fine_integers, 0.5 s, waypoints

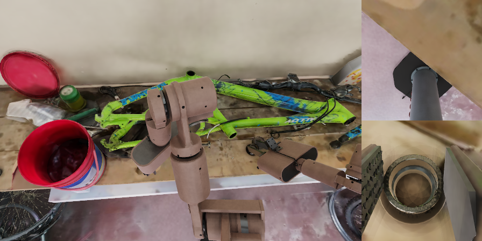R 490 83 36, 58 31 -75, 48 -88 1, 34. L 431 420 132, 2 1 -100, 67 -74 0, 81. Camera 257 399 734, 45 -6 -89, -7 -100 3
48958,8301,3577,-27072,-6939,-10213,3379,43129,41999,13180,-29313,-11226,-280,8127

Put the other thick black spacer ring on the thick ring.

48955,8417,3449,-27075,-6933,-10198,4488,43129,41999,13180,-29289,-11247,-288,8122
